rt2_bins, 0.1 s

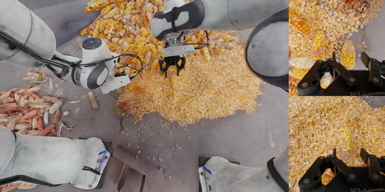R 457 -55 59, -53 -14 -84, -26 97 0, 62. L 369 250 32, 1 0 -100, -54 84 -1, 64. Camera 74 3 703, 35 11 -93, 14 -99 -7

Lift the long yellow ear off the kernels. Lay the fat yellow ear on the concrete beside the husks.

0 128 128 128 128 128 128 75 128 128 128 128 128 128 68
